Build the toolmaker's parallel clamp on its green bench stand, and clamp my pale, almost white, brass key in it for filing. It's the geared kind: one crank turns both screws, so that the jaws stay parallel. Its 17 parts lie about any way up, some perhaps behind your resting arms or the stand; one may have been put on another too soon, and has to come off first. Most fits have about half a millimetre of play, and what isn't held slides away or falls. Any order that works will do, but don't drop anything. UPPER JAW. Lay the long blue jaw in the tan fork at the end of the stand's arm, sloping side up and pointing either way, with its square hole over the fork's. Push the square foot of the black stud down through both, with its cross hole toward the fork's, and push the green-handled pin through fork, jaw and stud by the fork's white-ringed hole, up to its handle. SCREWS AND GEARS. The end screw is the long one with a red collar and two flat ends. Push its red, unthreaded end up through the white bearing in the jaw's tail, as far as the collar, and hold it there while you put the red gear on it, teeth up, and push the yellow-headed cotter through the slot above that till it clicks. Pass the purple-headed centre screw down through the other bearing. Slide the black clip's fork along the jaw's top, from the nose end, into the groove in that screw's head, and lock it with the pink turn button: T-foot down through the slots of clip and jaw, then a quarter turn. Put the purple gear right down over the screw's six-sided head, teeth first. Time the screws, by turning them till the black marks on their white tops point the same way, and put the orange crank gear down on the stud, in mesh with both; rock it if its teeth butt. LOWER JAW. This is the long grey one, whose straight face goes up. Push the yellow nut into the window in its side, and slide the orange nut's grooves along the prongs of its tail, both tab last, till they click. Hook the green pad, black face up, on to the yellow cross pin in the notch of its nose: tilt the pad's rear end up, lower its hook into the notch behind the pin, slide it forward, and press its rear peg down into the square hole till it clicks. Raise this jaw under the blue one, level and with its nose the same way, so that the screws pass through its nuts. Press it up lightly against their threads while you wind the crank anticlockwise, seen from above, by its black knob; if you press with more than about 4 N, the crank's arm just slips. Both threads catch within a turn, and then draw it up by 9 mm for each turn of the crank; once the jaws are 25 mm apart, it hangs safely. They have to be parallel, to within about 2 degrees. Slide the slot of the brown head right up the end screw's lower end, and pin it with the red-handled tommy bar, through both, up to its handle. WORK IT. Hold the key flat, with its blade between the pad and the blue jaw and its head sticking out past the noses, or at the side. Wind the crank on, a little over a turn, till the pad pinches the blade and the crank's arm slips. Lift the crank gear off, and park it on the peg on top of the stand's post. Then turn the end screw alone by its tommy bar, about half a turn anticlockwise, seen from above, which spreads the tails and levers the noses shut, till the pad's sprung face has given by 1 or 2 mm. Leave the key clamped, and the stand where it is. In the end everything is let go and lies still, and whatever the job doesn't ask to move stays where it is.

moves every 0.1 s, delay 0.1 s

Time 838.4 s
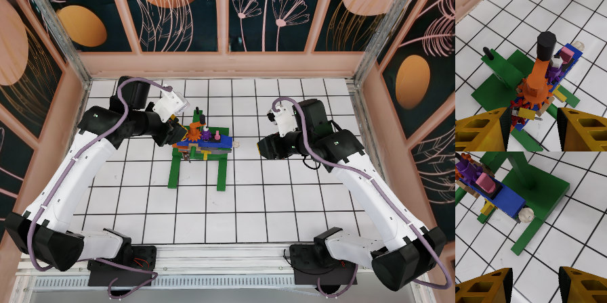C560 R529676358443569544577527557036 L474670367555571544563500422035

R498489504508501503500
R498490504507501503500
R497492504505500502500
R498495503503500501500
R499499502
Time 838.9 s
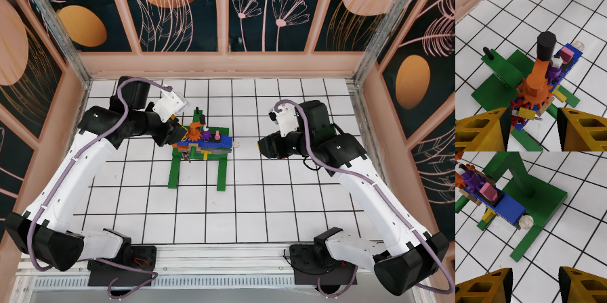C560 R529674358442565549577525558036 L474670367555571544563500422035

hold
hold
hold
hold
L503505504501508500493
L507509507501516501493
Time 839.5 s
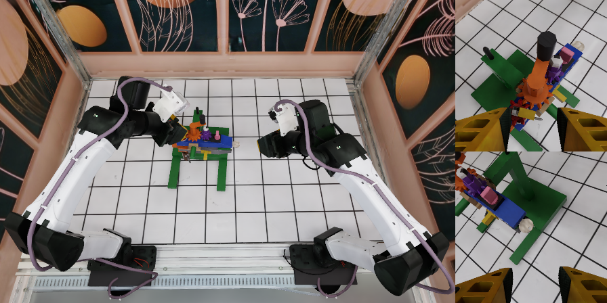C560 R528674359442564550577525558036 L474670367555571544563500422034

L511514510500523502500
L514516512500527502500
L515510507502522501500
L514504501503516499500
L513500499503510499500
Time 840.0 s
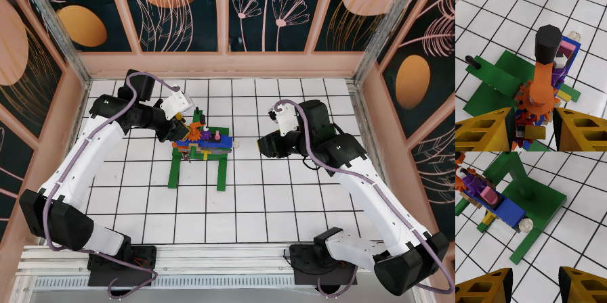C560 R528674359442564550577525558036 L477677371560574531546500411029

L512502501502507499500
L512504503502506499500
L514506504502506499500
L513506504502505499500
L513508506502505498500
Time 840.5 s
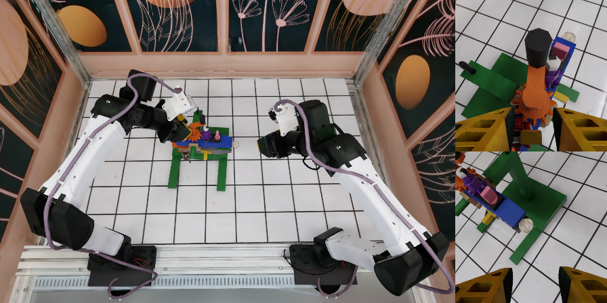C560 R528674359442564550577525558036 L478677370561573530543500410029

L513509507502504499500
L512510506501504499500
L512511505500504499500
L511511506500503499500
L510510505500503499500
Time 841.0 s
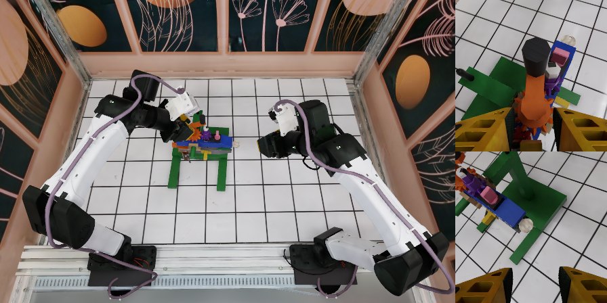C560 R528674359442564550577525558036 L480678371562573530542501409029

L509509504501503499500
L508508504
L508508503
L508506503
L507505503
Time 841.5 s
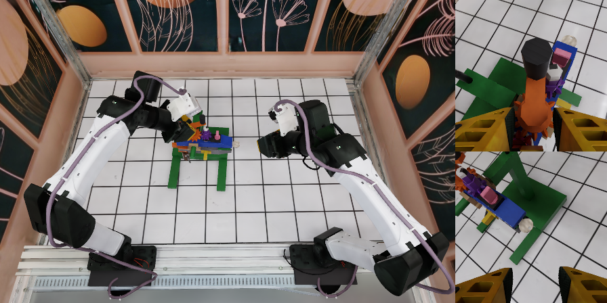C560 R528674359442564550577525558036 L481679371562572529541501409029

L504504503
L502502501
hold
hold
hold
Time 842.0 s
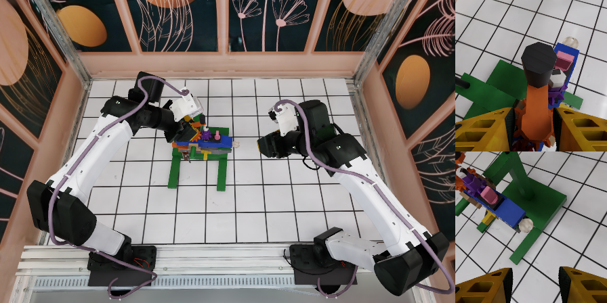C560 R528674359442564550577525558036 L482680372563572529541501409029

hold
L500500499500501500471
L500500499500500500471
L500500500500500501484
L500500500500500501483
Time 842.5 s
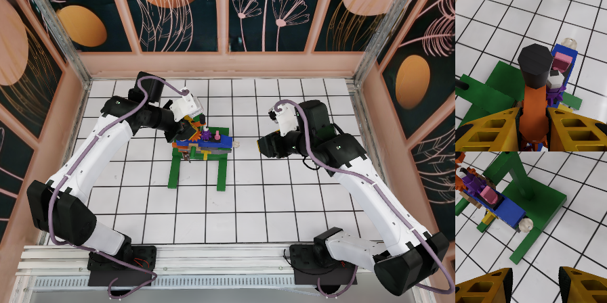C560 R528674359442565550577525558036 L482680372564572529540501408018

L500500500500500500483
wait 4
L499498500499500500490
L497497501498499500490
L499495500498497499490
L500494500499495497490
L499492500501495498490
L499491500502495499490
L499490499503497501490
L499489499503499503490
L498487500501501503490
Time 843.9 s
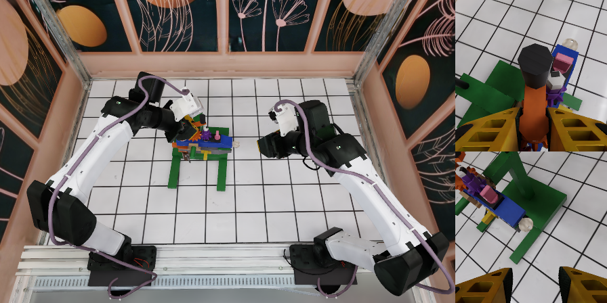C560 R528674359442565549577525558036 L482680372563572529542501409018

L497486500499504503490
L497486501499503501490
L497488499499503499490
L498488498500501498490
L500486498501499497490
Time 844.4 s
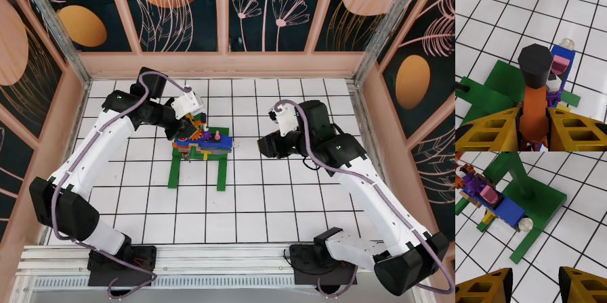C560 R528674359442565549577525558036 L483678372562574526538501408018

L500486498501498497490
L499486499501498497490
L498486500501498497490
L498487500501498497490
L498486500501498497490
L498486500501498497490
L499487499501498497490
L500488498
L500489498
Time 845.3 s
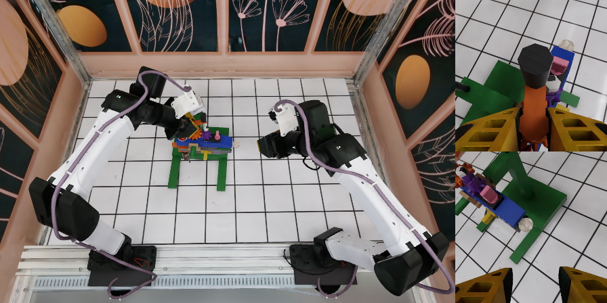C560 R528674359442565549577525558036 L483678372562574527539500408018

L500490498
L500493498
L500497499
hold
L499503500
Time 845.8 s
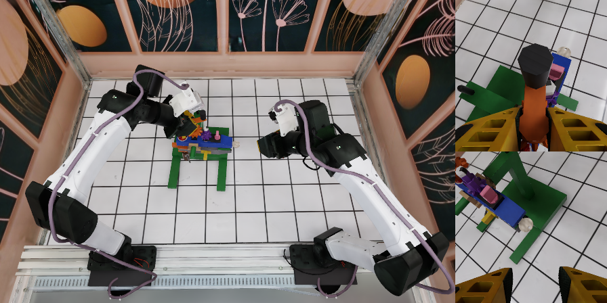C560 R528674359442565549577525558036 L483674372564571528539501408018

L499504501
L499504501
L499504501
L499504501
L499504501
L499504501
L499504501
L499504501
L499504501
L499504501
L499504501
L499484501499499501490
L498463502500497501490
L501462507500493501490
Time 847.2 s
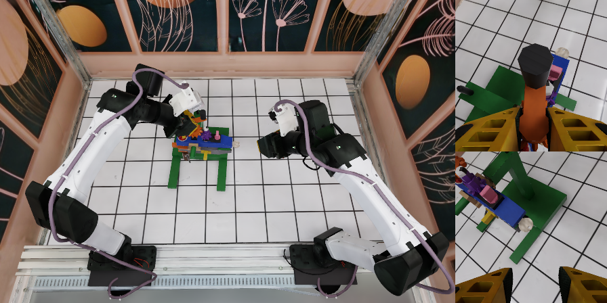C560 R528674359442565549577525558036 L483672372564571528539501408018

L502474510499490502490
L502494511496488504490
L504502514495487505490
L505505519496487504490
L504505523499486503490
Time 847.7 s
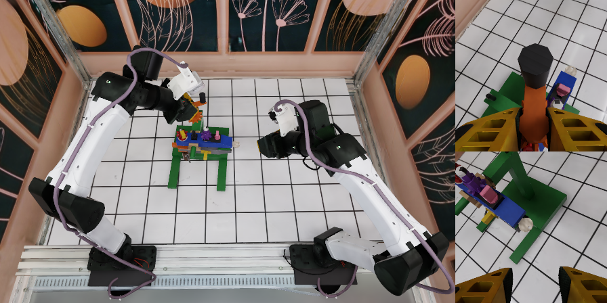C560 R528674359442565549577525558036 L484662376560572535549501413018

L502507527500486502490
L503507531501486502490
L502506540503484500490
L500503546506483498490
L498500546507484497490
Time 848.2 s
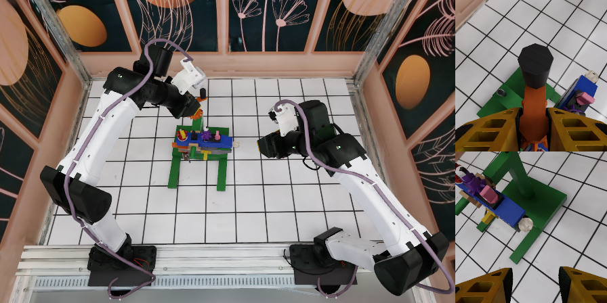C560 R528674359442565549577525558036 L483668384552576539562497422018

L498496538508487497490
L498500531507490498490
L498503527507491498490
L499507524506493499490
L498513521505493500490
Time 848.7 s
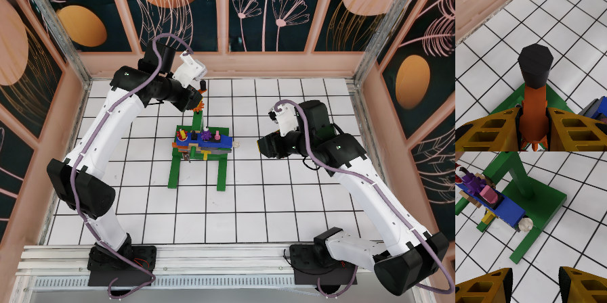C560 R528674359442565549577525558036 L483669392549574546570497429018

L498511520505494500490
L498510519505494500490
L498506518505495499490
L497506518505495499490
L497507517505495500490
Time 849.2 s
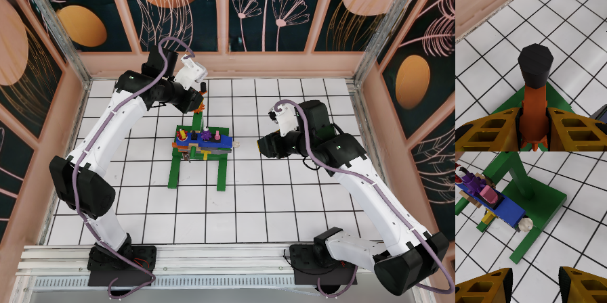C560 R528674359442565549577525558036 L483674395548574547573497431018

L498505516505496500490
L499502514505496500490
L499500513505497500490
L498501512505497500490
L498502511504497501490
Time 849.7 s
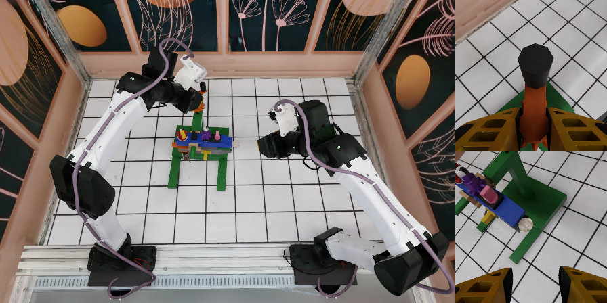C560 R528674359442565549577525558036 L483675396548573549573497432018

L498502511504497501490
L499499510504497500490
L499500508503498500490
L499501505
L500501502
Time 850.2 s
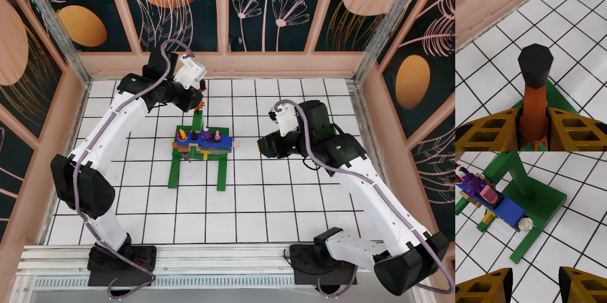C560 R528674359442565549577525558036 L483675398546572552575500434018

hold
hold
hold
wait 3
L502503498
L503505497
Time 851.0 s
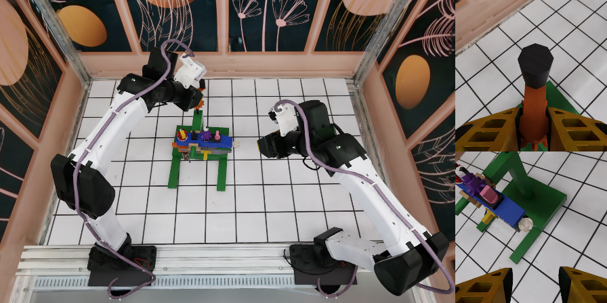C560 R528674359442565549577525558036 L483675399546571553575500434018

L503506498500501500490
L503505498
L503501499
L503499499503501499490
L502499499503501499490
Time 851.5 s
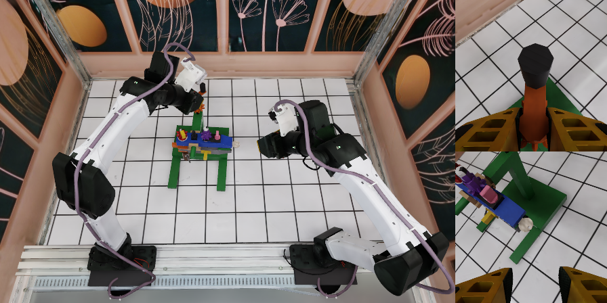C560 R528674359442565549577525558036 L483679399546573551575499434018

L501497499503501499490
L502493500504501499490
L502491499504501499490
L502492499504501499490
L502492499505501499490
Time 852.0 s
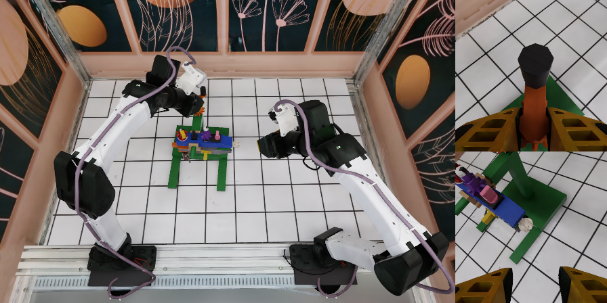C560 R528674359442565549577525558036 L483683399546573550576498434018

L502490499505501499490
L502487499505501499490
L502485500505501499490
L502485500505501499490
L501484500505501499490
L501485500505501499490
L501485500505500499490
L501486500505500499490
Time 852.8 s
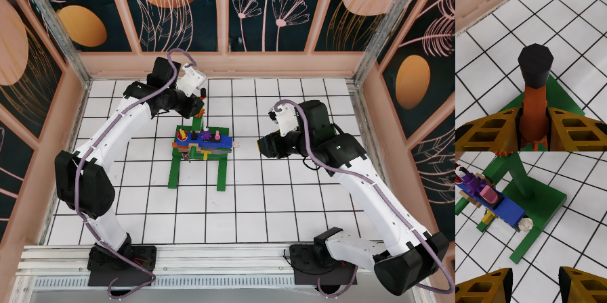C560 R528674359442565549577525558036 L483684399546573550575498434018

L501488500504500499490
L501494500
hold
hold
hold
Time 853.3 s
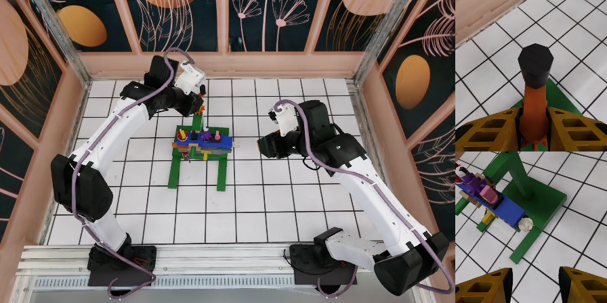C560 R528674359442565549577525558036 L483680398547571553576499434018

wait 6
L501503500
L500504499
L500506499
L500507499
L500507499
L500506499
L500506499
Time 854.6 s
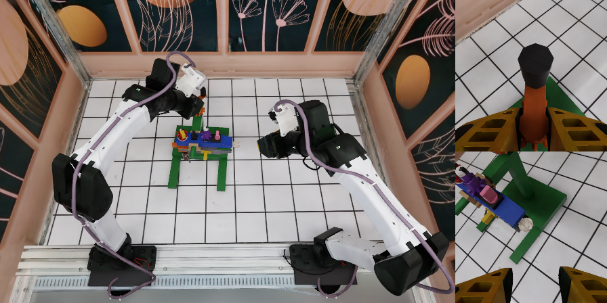C560 R528674359442565549577525558037 L483683398546571553576500435018

L500505499
L500504499
L500503499
L500503499
L500503499
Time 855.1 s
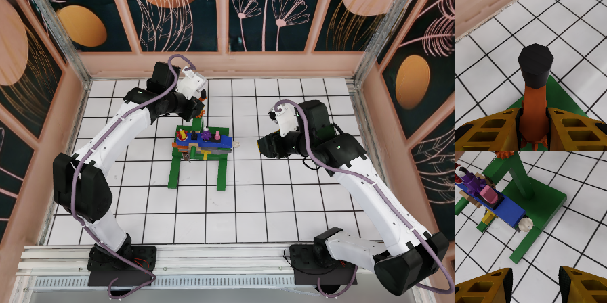C560 R528674359442565549577525558037 L483686398546571553576500435018

L500504499
L500505499
L500505499
L500505499
L500505499
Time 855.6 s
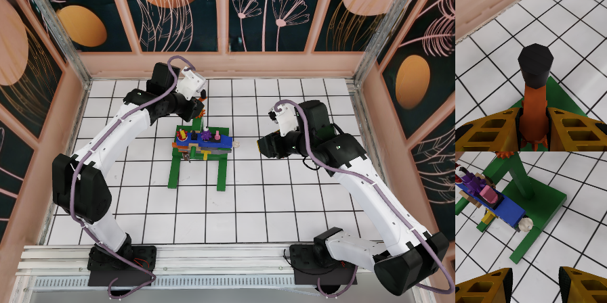C560 R528674359442565549577525558037 L483686398546570554576500435018

L500505499
L500505499
L500505499
L500505499
L500505500
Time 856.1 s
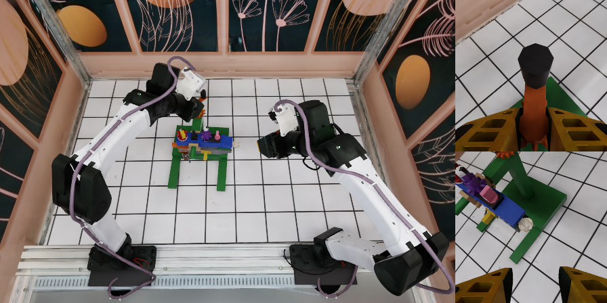C560 R528674359442565549577525558037 L483686398547570554576500435018

L500500500500500500490
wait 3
L500500499500500500514
L500500499500500500512
L499499499500500500510
L499500496
L498501495
L498501495
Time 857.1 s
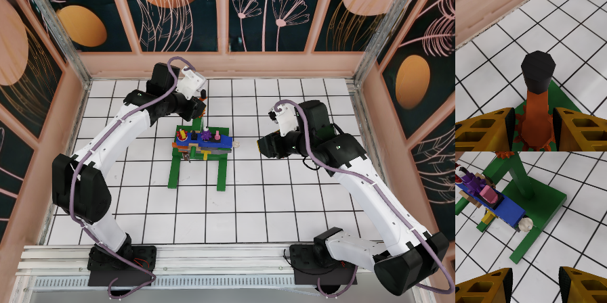C560 R528674359442565549577525558037 L483685399547568556576501435029

L498501495
L498501495
L498501496
L498501496
L499500497
L499499498
L500498499
L500497500
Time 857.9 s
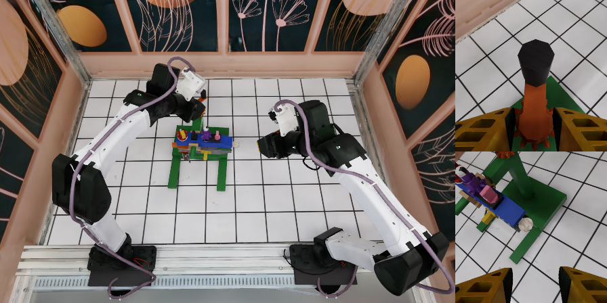C560 R528674359442565549577525558037 L483686398546570554576500435029

L500498500
hold
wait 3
R497502499505499497463 L491490493498501499500
R495505497510498494463 L482481486496501498500
R494506497512497492486 L478476482496502497500
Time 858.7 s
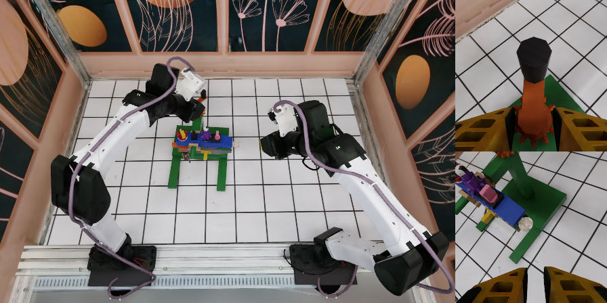C560 R528675358443566549577524559007 L482685397546571553576500434029

R494503498518497491500 L475479486491504492500
R493500501523497490500 L475489490486506489500
R490505498526497488500 L474506494480508487500
R488507498527498487500 L475520494476509486500
R486511497526500486500 L481536493473510485500
